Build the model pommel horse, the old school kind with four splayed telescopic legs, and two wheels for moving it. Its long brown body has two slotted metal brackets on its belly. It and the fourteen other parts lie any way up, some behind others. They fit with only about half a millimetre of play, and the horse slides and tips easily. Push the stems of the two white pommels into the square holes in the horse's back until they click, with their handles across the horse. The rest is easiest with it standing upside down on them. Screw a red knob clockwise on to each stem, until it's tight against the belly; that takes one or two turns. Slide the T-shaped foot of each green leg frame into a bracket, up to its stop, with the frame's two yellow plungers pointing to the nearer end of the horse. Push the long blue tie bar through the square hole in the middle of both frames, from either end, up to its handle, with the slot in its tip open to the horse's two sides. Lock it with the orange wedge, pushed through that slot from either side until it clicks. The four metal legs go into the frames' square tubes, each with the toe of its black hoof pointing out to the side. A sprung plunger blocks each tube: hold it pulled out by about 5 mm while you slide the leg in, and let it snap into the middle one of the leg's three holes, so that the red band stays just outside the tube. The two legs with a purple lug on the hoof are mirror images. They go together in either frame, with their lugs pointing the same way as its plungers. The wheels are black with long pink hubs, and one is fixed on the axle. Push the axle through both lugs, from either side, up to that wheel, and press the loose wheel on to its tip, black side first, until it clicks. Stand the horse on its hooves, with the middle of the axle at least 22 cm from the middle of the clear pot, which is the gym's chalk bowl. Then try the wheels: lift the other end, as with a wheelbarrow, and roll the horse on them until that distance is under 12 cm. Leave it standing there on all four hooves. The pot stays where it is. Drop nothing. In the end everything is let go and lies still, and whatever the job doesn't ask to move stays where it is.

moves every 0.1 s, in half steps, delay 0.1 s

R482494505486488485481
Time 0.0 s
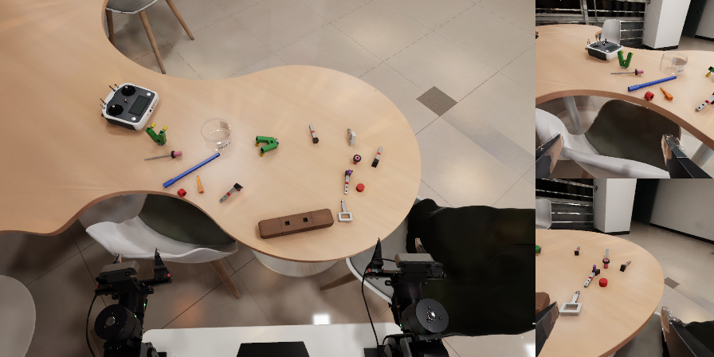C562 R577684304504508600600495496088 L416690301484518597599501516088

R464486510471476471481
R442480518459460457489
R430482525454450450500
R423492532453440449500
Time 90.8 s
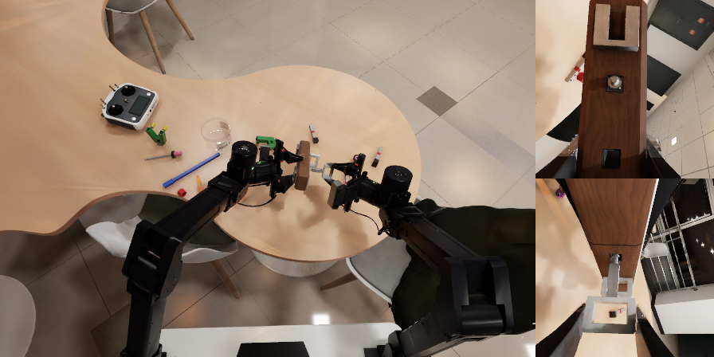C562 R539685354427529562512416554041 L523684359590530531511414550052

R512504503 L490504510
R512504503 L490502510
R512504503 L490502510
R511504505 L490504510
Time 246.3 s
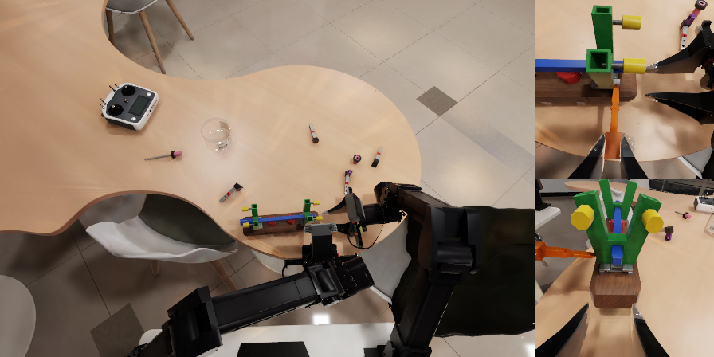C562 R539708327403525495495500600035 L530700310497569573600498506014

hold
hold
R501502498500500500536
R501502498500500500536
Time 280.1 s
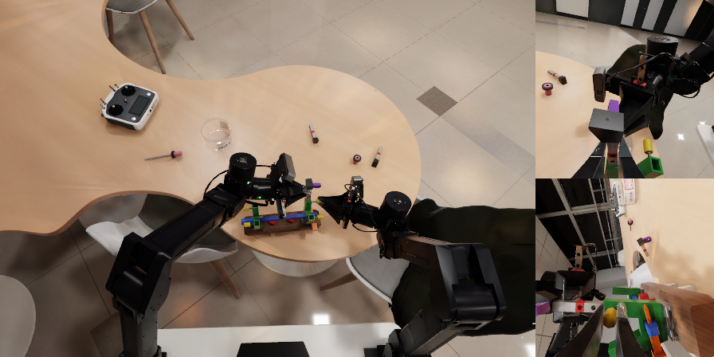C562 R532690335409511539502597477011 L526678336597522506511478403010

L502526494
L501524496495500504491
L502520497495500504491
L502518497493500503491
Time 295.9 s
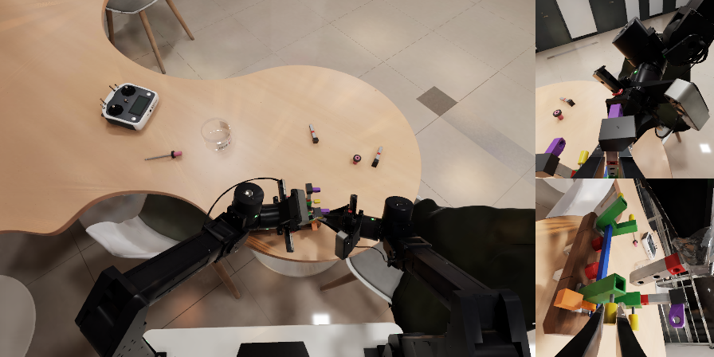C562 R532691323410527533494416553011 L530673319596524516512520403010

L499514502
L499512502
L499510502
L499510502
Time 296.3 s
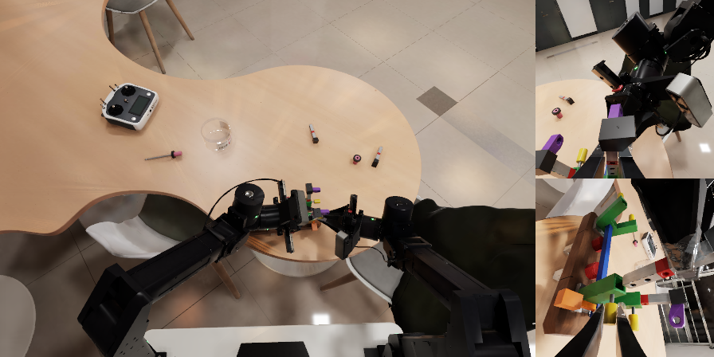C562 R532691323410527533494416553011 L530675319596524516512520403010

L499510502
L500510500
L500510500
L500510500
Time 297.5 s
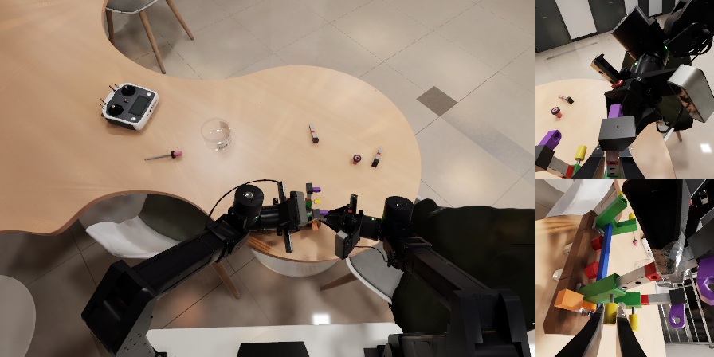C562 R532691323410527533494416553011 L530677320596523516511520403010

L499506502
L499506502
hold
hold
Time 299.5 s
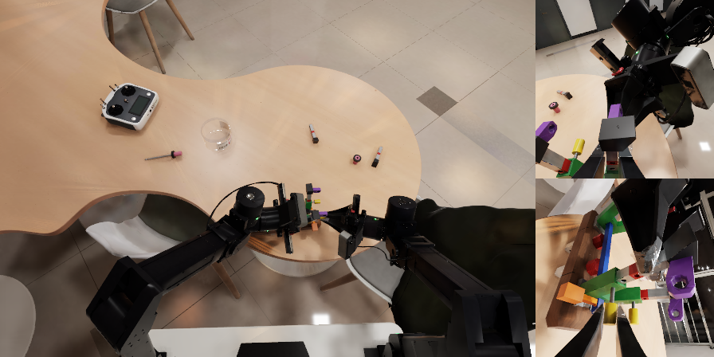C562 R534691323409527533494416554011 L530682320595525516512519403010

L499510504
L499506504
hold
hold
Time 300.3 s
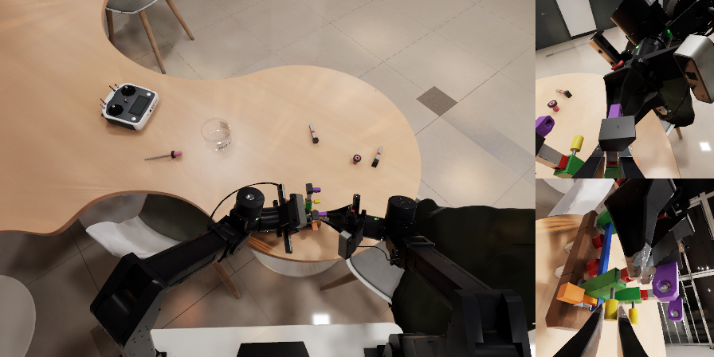C562 R534691323409527533494416553021 L529683321596524516512520403010

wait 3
L500502500
L500504500
L500504500
L500506500
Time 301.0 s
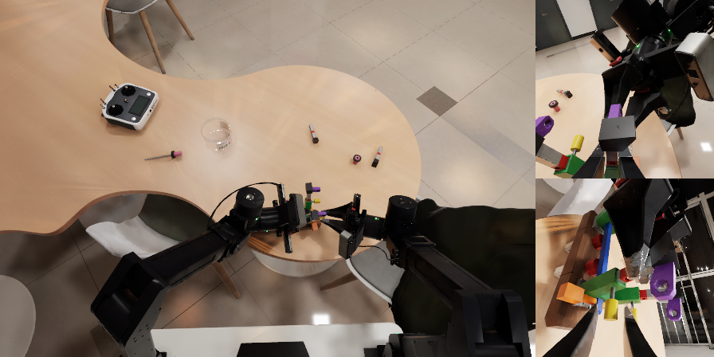C562 R534691323409527532494416553022 L529683321596524516512520403010

L500506500
L500506500
L500504500
L500506500
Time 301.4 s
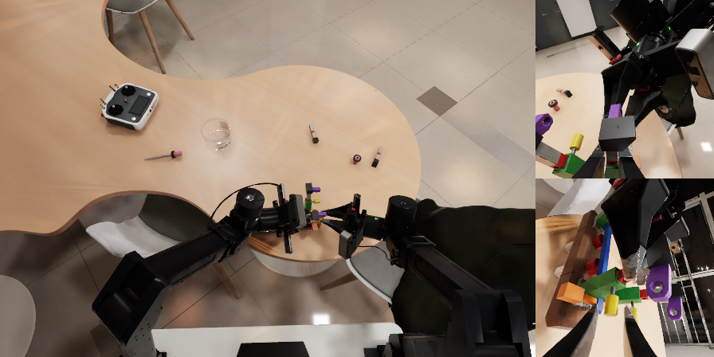C562 R534691323409527533494416553022 L530684321596524516512520403010

L499506502
L500504500
L498504499
L498504499
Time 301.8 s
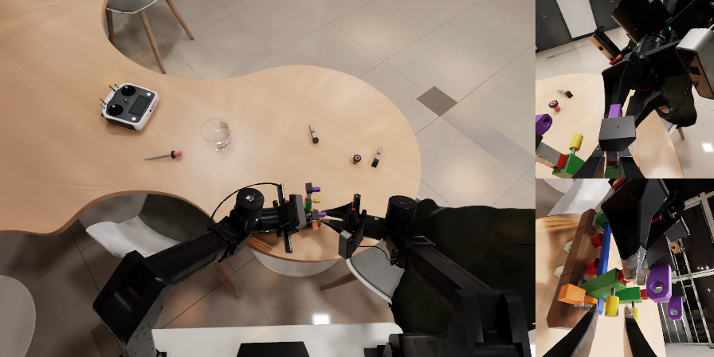C562 R534691323409527533494416553022 L530684321596524516512521403010

L498504499
L500504500
L500504500
L498504499
hold
L500504500
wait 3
R500500500500500500512 L500504500499500502514
R500500500500500500512 L499504502499500502514
R500500500500500500507 L500502500500500500512
L503488499
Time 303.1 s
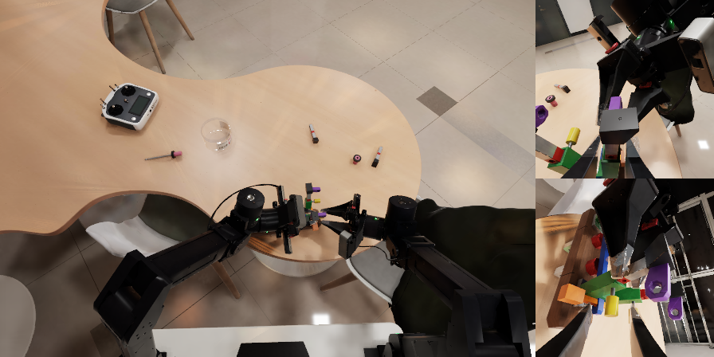C562 R534691323409527533494416553033 L529686321595526516512518402023

L503486499
L501490498
L501492498
R533494498494504498500 L501494498
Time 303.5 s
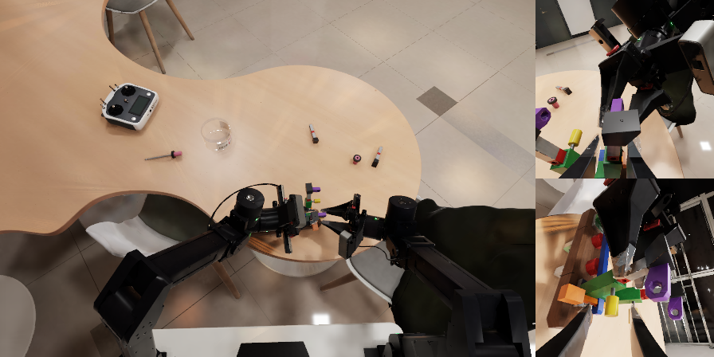C562 R534691323409527533494416553033 L529685322595525517512520403023

R564488495487508498500 L501494498
R563502528465526498500 L501496498
R540522559443540498500
R536538582432556497500
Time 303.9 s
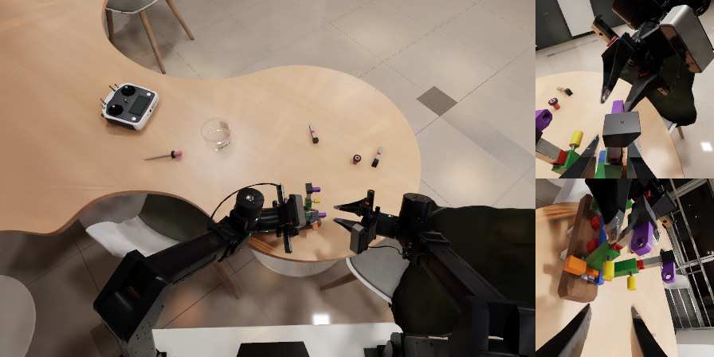C562 R544692329416536540502428569033 L529685322596524517512520403023

R541540586429564498500
R545540584434568501500 L475492495
R547538580437572503500 L450486492
R552536577443576505500 L428486516493488507500
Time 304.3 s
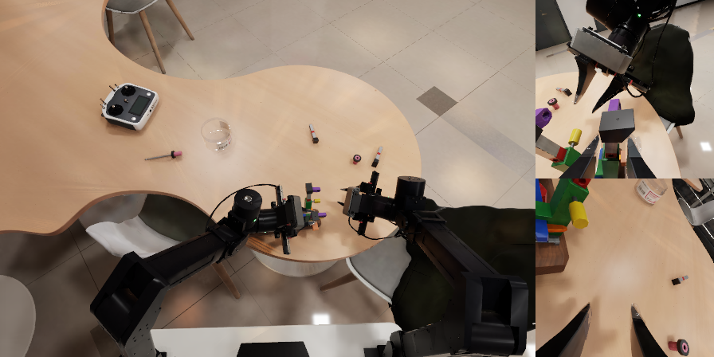C562 R552699345436556552534461585033 L525683320596523516512520403023

R554534573446580504500 L420494540484474516500
R558532568454582507500 L407504551475462522500
R560528565458586508500 L400510555470456526500
R562524562464588510500 L386508550468452526500
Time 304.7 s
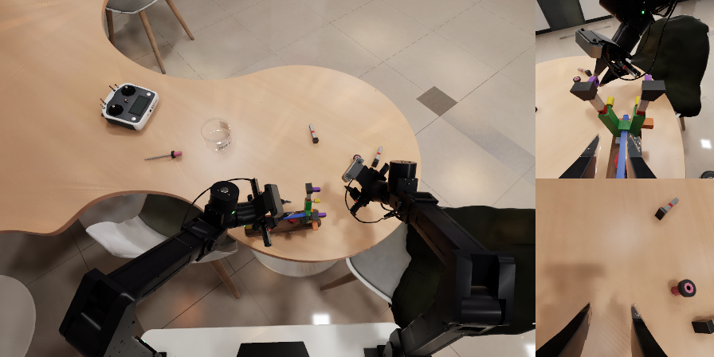C562 R562705358462572558574486566033 L509681329588536531529512405023

R562520559472590510500 L377508542466450528500
R563518553480592508500 L372510524466452528500
R564514551486594507500 L374512511466452528500
R563508546493592507500 L370510492466454528500
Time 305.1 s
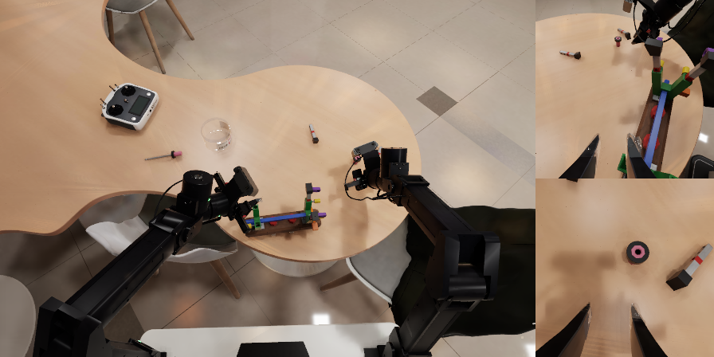C562 R572709369493580559599497517033 L487680335569556547555503416023

R561504539498588506500 L367508482466454528500
R550500529504574505500 L381506472469458525500
R542496524505560503500 L398508469473464522500
R532494517506546502500 L424506470479474517500
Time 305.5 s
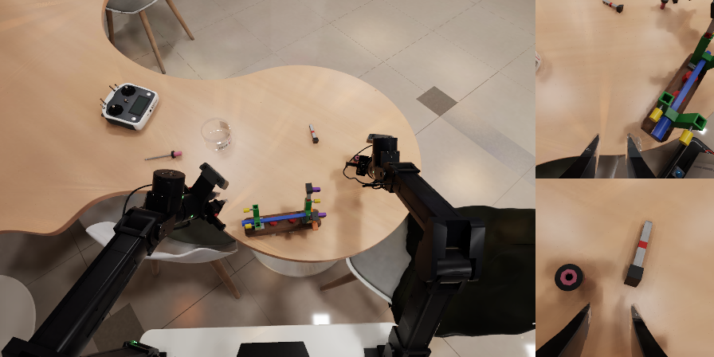C562 R581711375517581557596500471033 L465680331547573551574499433023

R527494514507538500500 L440506474484480513500
R517494507506522499500 L467506485490488508500
R509494504504510498500 L485506494495494504500
R505492503 L493504500
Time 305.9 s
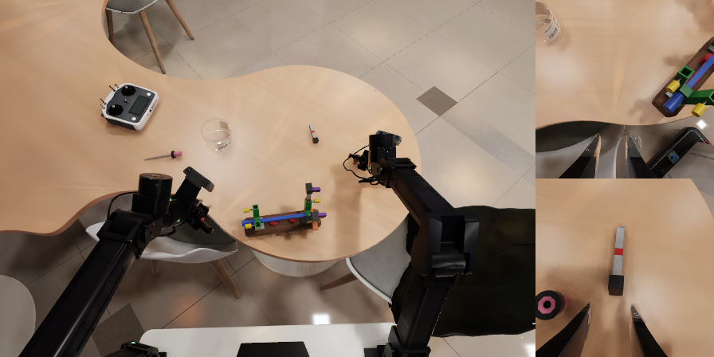C562 R584711376525580555590502456033 L459680328539577550579499439023

R505492503 L493502500
R505492503 L494502498
R505494503 L496504499
R505494503 L496504499
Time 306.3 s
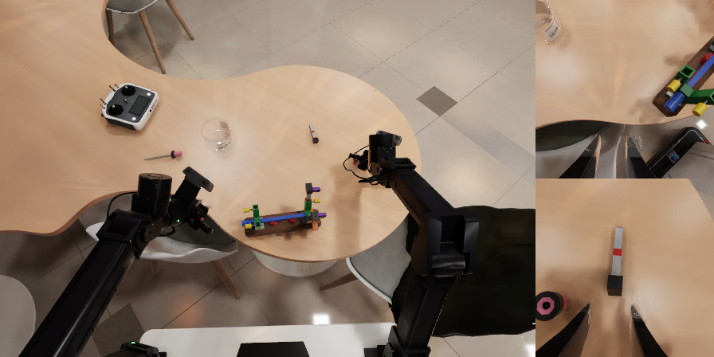C562 R584710376526579555590501456033 L458680328539578550579499439023

R503494502
R501496503
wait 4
R505512511
R510526521
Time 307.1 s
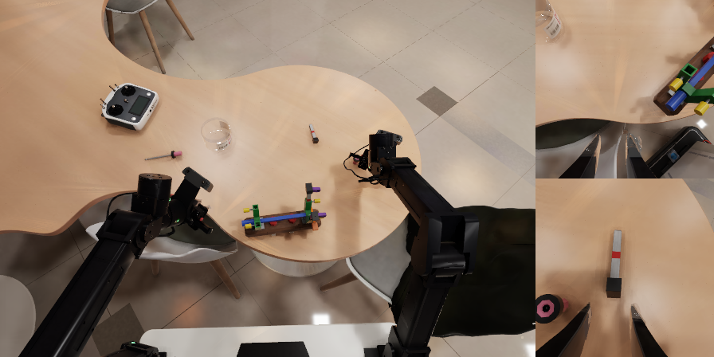C562 R584710377527578556590501455033 L458680328538578550580499440023

R513536523
R513536521
R509528518
R506524516
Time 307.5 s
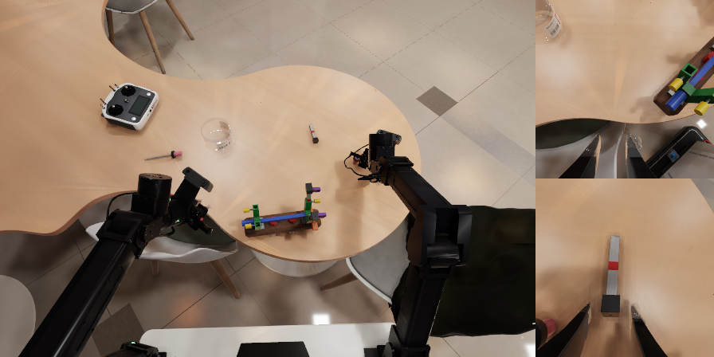C562 R587716381528578555589501454033 L458680328538578550580499440023

R502520511
R502516511
R500510507
R499506502
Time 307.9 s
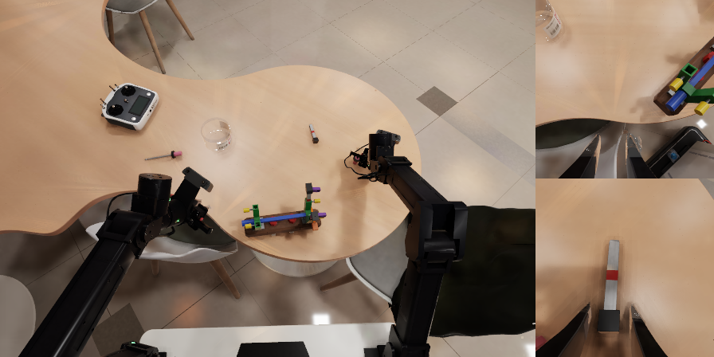C562 R588718383528578556589500455033 L458680328538578550580499440023

R497504501
R497504501
R498506499
R498506499
R498504499
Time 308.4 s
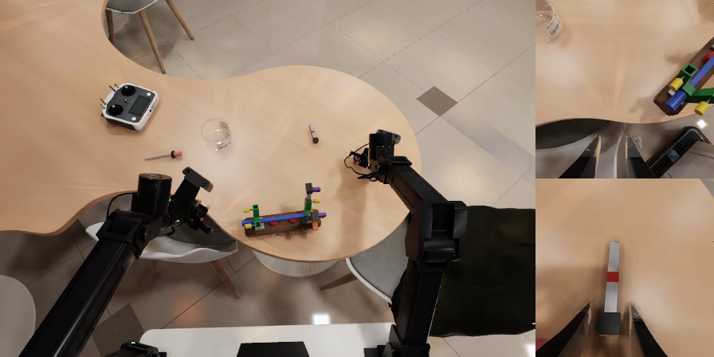C562 R588718383527578556589501455033 L458680328538578550580499440023

R498504499
R498504499
hold
hold
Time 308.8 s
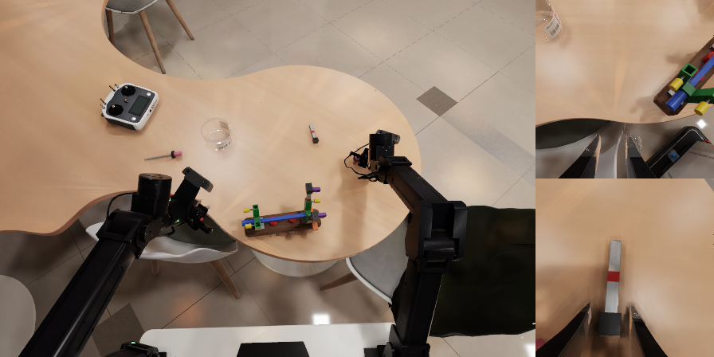C562 R587719383527579556589501455033 L458680328538578550580499440023

hold
R500500500499500502474
R501500498499500502474
R501500498500500500485
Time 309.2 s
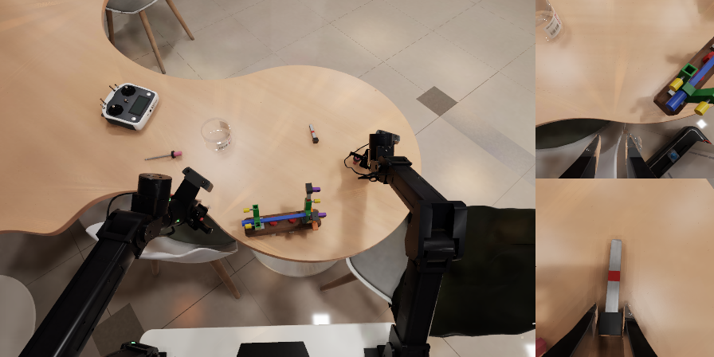C562 R587719383526579555590501456015 L458680328538578550580499440023

R501500498500500500492
R501500498500500500492
R501500498500500500492
hold
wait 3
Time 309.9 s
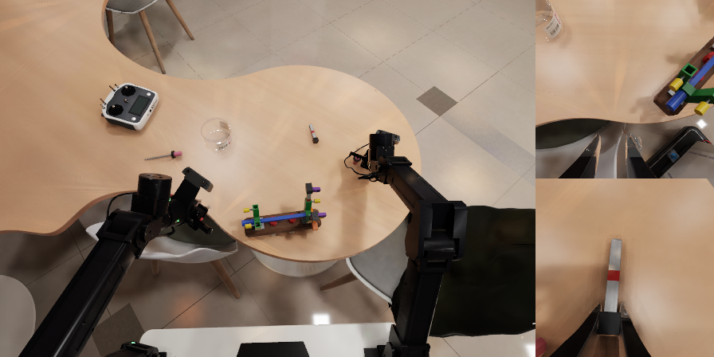C562 R587719383526579556590502456015 L458680328538578550580499440023

R499462487 L500500500500500500508
R496422473 L500498500500500500508
R473400479495476487490
R447404493489452473490
R426430498481432460490
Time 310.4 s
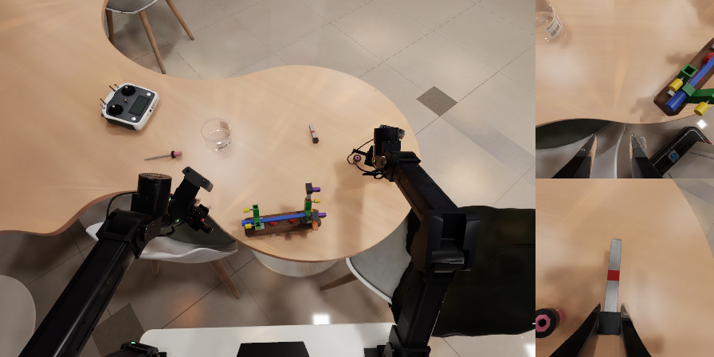C562 R583705380525579556594494468015 L458680328538578550580499440031

R423440499479424457490
R426440498482422456490
R427438497484422455490
R425438493484420455490
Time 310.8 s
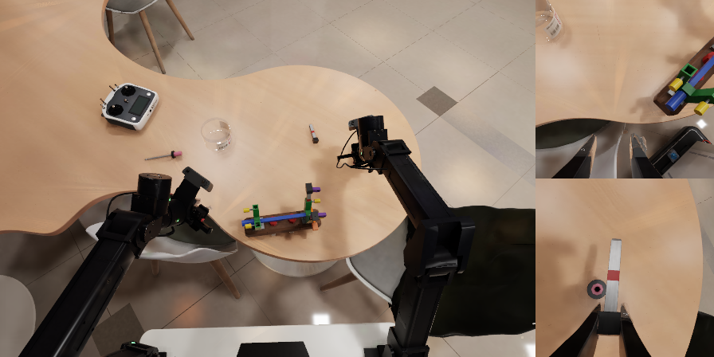C562 R571696379520581555595470510015 L458680328538578549580499440031

R425440490485420454490
R426440484487420455490 L509504504493486486500
R427440479489422456490 L517508507486474471500
R429440476490422454490 L527512506477460453500
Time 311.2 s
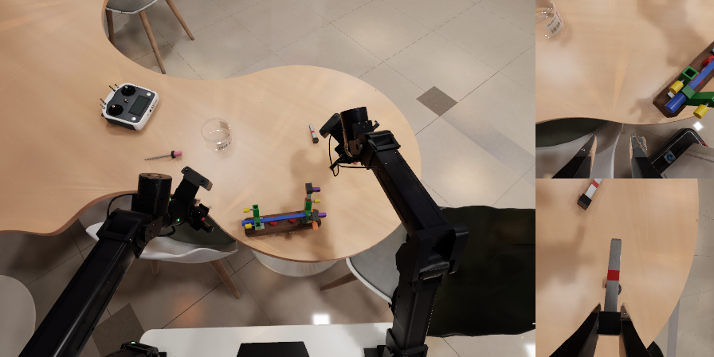C562 R556685376513582556561449561015 L459681329539577549584492446031

R427442472490420454490 L532512507471452444500
R422450469492420456490 L534510506465448438500
R419456466493422454490 L536510508463450436500
R411464464494424455490 L535508505459450436500
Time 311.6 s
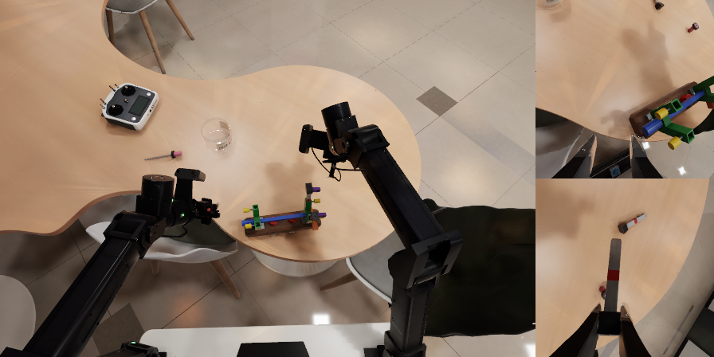C562 R541677371507583556509444582015 L464683330551571548586453479031

R409470463495426458490 L532506503457452435500
R406480457494424455490 L530504501453454437500
R405484455495422453490 L530504499451456437500
R402486448495420453490 L529504496448458438500
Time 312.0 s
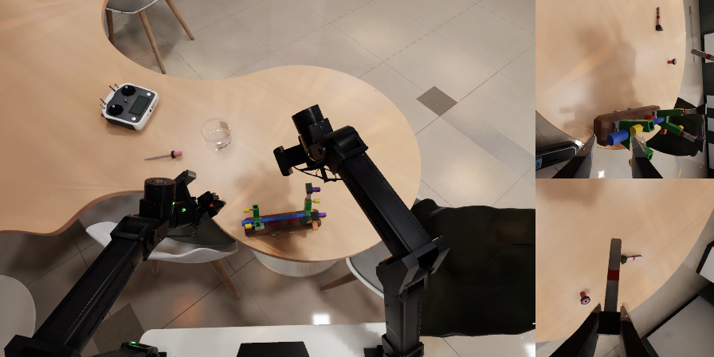C562 R523672363502583555455451575015 L469685330562563546562424521031

R407484444497422454490 L528504495445460438500
R414484439500422454490 L526502494444462440500
R415484437500422454490 L526500491443466442500
R417484434503420453490 L522498489447472450500
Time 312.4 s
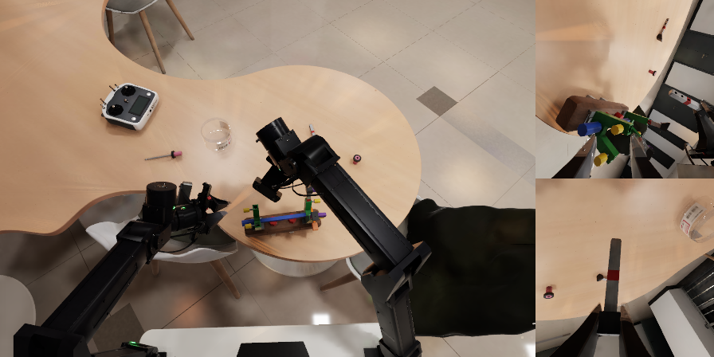C562 R507669353497584554418467547015 L472687329571556543528422555031

R423486428503420453490 L520498489451476455500
R436488434504428459490 L516498491460482463500
R446488441506438463490 L513500492465486469500
R470510463505462475490 L508498491472490476500
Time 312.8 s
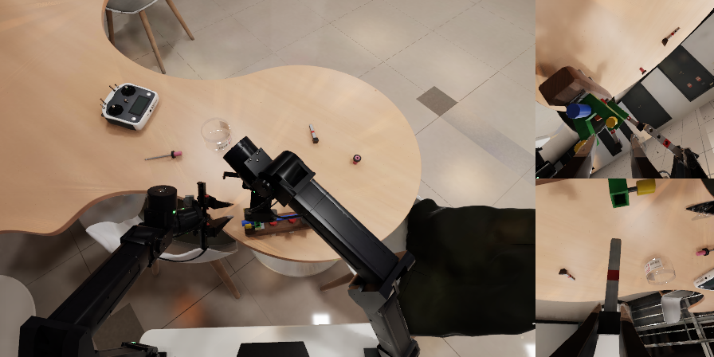C562 R491665339492585553400493497015 L475687328579548539497439579031

R485528475503480485490 L508500491476492479500
R497518493503492495490 L506500495486496488500
R499494504 L503500495495500494500
R499484504 L502498497
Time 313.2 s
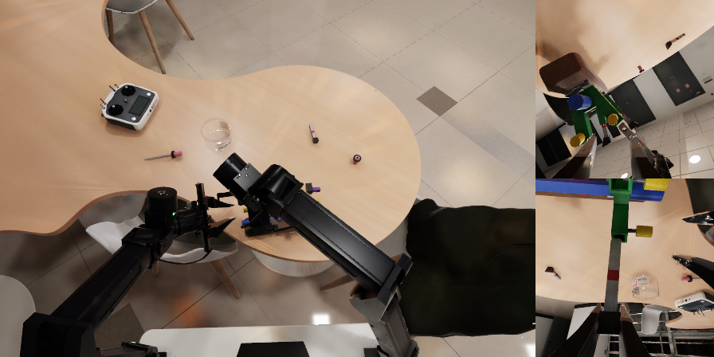C562 R489671335493586551401500487015 L476688327581545538489448585031

R501488503 L502498497
R501492503 L502498497
R501492503 L502498497
R501492503
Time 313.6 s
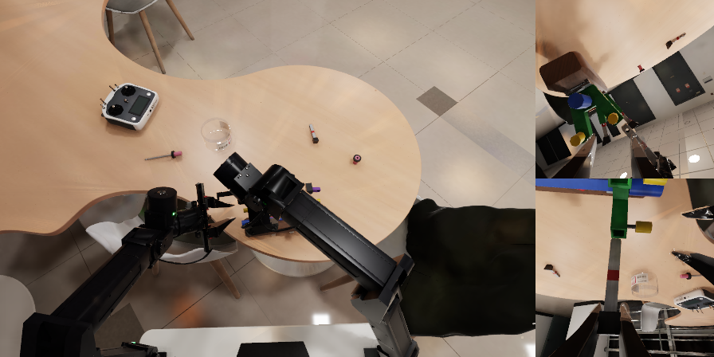C562 R489670336493585552401500487015 L476687327581545537489448585031

R499494502
R500496500
hold
hold
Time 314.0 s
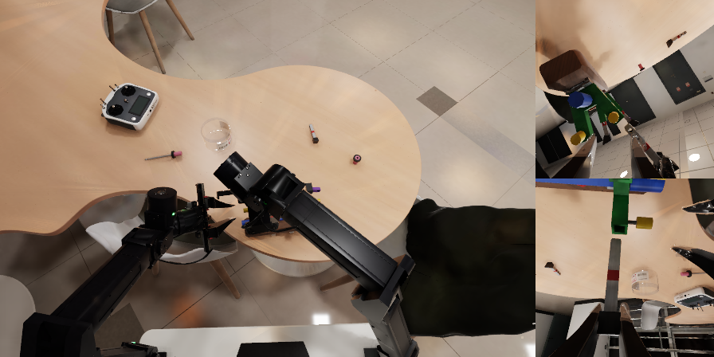C562 R489669336492584553401499487015 L476687327581545537490448585031

hold
hold
L515508506
L531516511
L536520515500498500500
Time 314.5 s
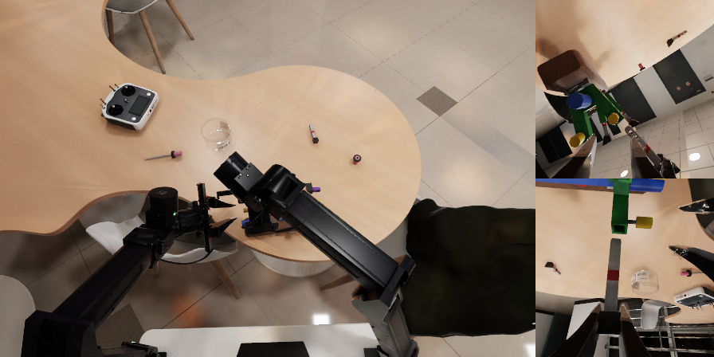C562 R489669336493584553401499487015 L479689327582544536490448585031

L529516517
L520512514
L514508512502494501500
L509502508
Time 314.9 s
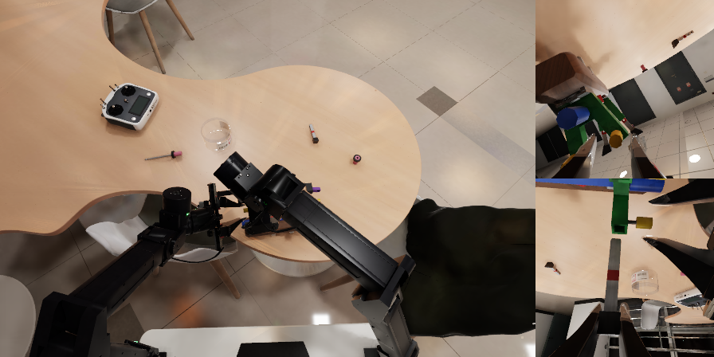C562 R489669336493584553401499487015 L483691329582544537489449585031

L504502505
L499502504
L498504503
L501502503
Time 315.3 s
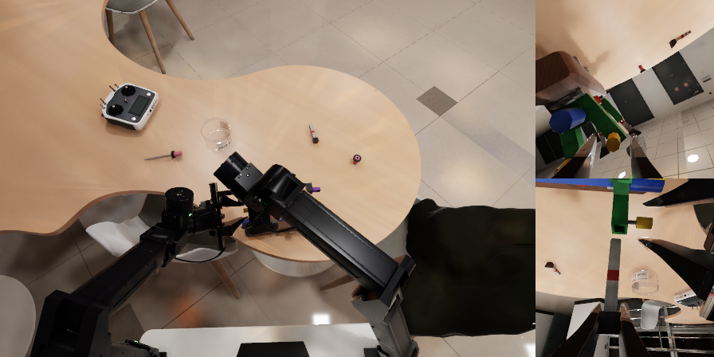C562 R489669336493584553401499487015 L484691330581544538488449585031

hold
hold
hold
hold
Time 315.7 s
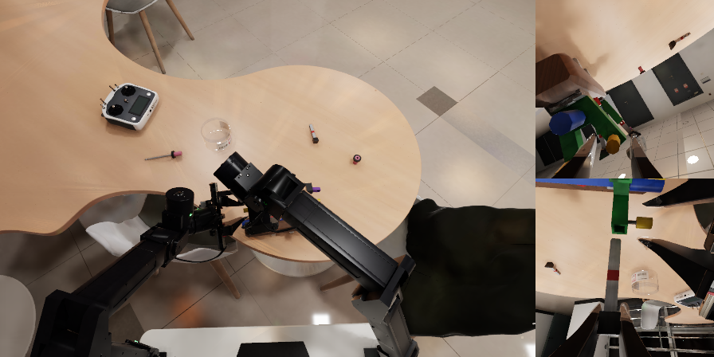C562 R489669336493584553401499487015 L484691330581544539488448585031

L500500500500500500469
L500500500500500500469
L500500500500502500483
L500500500500500500489
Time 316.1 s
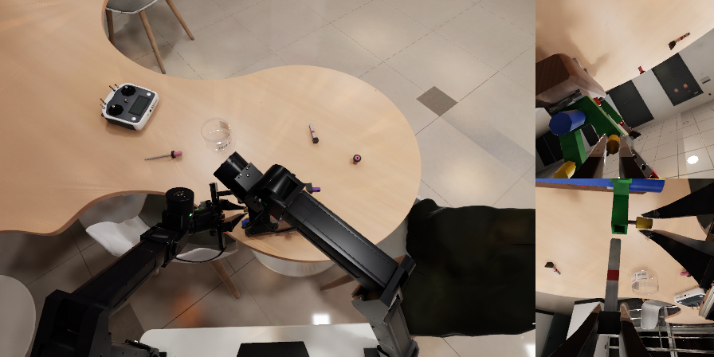C562 R489669336493584553401499487016 L484691330581544539488448585011

L500500500500502500489
L500500500500500500489
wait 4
R498502499
R497506498
R497510498
R498510499
R498506499
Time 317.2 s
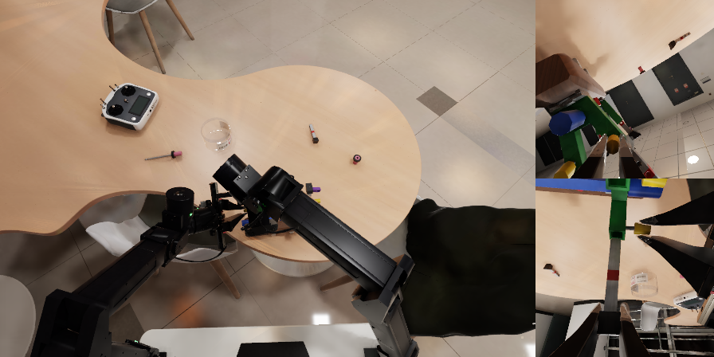C562 R489671335493585553401500487016 L484692330581544539488448585011

R498502499
R501502498
R501502498
R500502500
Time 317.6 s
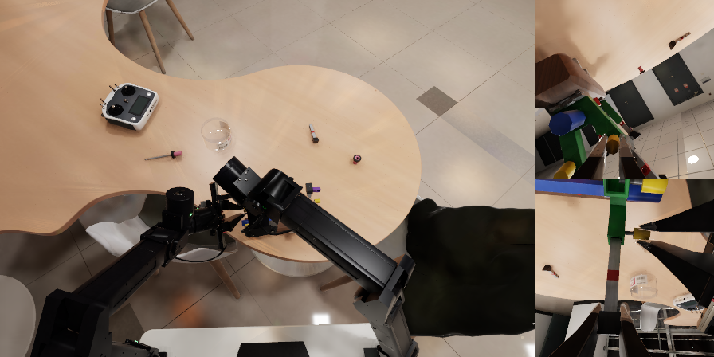C562 R489672335493585553401500487016 L484692330581544539488448585011

R500502500
R501504498
R501504498
R500504500
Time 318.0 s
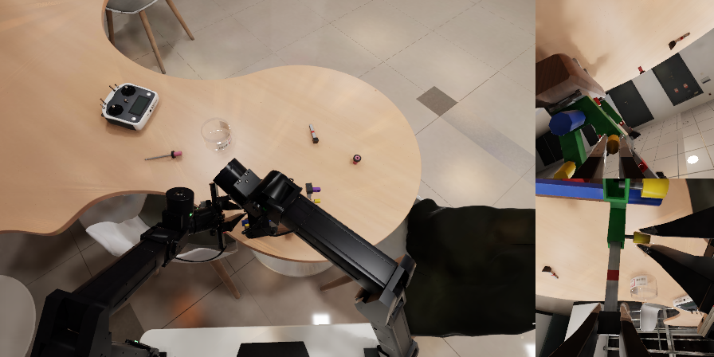C562 R489673335493585553401500486016 L484692330581544539488448585011

R500504500
hold
hold
hold
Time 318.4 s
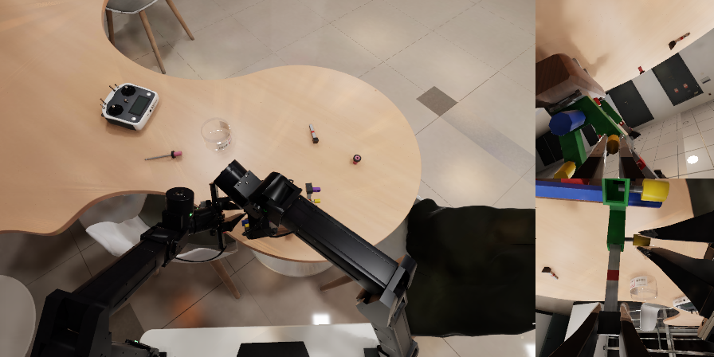C562 R489674335493584553401500486016 L484692330581544539488448585011

hold
L494500498
L489500498
L489500498
L489500498
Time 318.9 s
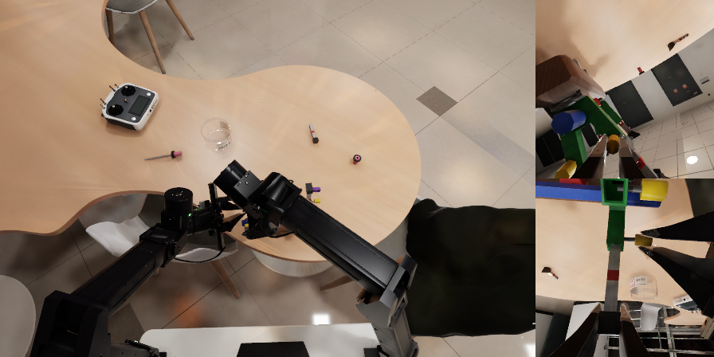C562 R489674335492584553401499487016 L482692330581544539487448585011

L494500498
hold
hold
hold
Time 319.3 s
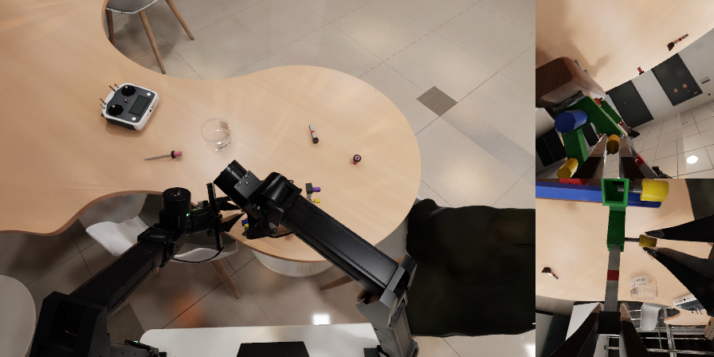C562 R489674335492584553401499487016 L482692330581544539488448585011

R501510498
R502518497
R501520496
R502516497
R502512497
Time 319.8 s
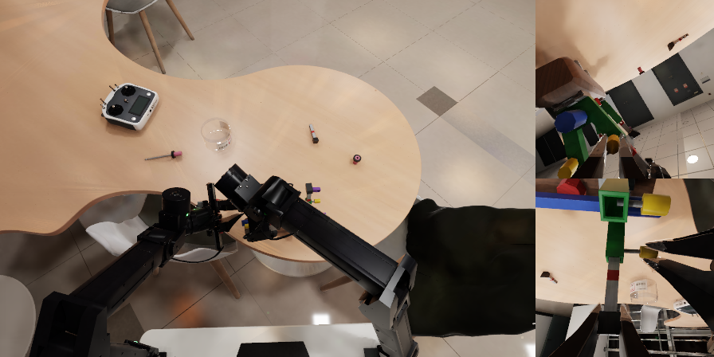C562 R489678334492585552401499487016 L482691330581544539488448585011

R501508498
hold
hold
hold
